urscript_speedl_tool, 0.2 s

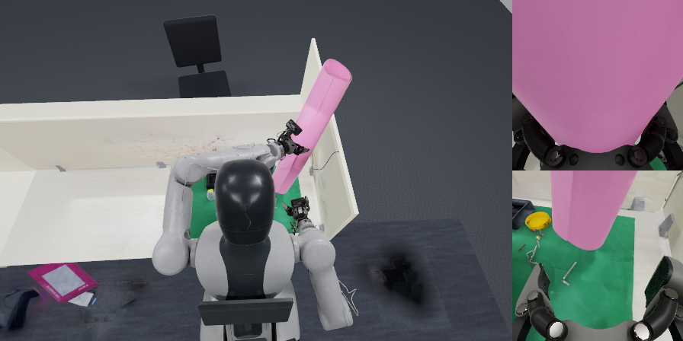R 202 1257 513, -25 24 94, 97 0 25, 120. L 217 966 691, 77 29 57, 59 -1 -80, 111. Camera 1397, 0 88 48, 100 0 0

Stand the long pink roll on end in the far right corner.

speedl(in_tool([0.000, 0.000, 0.000, 0.00, 0.00, 0.00]), a=5) # right
rq_move(0) # right
speedl(in_tool([-0.025, 0.012, 0.146, 0.11, 0.13, -0.09]), a=5) # left
rq_move(107) # left
